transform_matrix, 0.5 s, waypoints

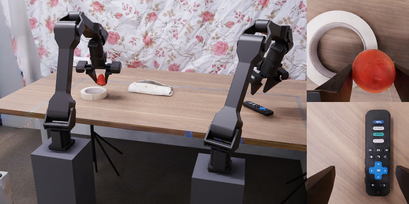R 437 -358 94, 20 25 -95, 70 -71 -4, 60. L 451 302 77, 30 5 -95, 18 -98 0, 36. Camera -873 -284 527, 90 24 -36, 26 -97 0
right matrix: 0.681 0.703 0.203 0.437 0.658 -0.710 0.250 -0.358 0.320 -0.037 -0.947 0.094; gripper: 0.060
left matrix: 0.937 0.176 0.301 0.451 0.168 -0.984 0.051 0.302 0.306 0.003 -0.952 0.077; gripper: 0.036

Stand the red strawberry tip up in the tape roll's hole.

right matrix: 0.677 0.709 0.198 0.423 0.662 -0.704 0.255 -0.352 0.320 -0.041 -0.946 0.125
left matrix: 0.937 0.182 0.299 0.461 0.172 -0.983 0.062 0.344 0.305 -0.007 -0.952 0.070; gripper: 0.029
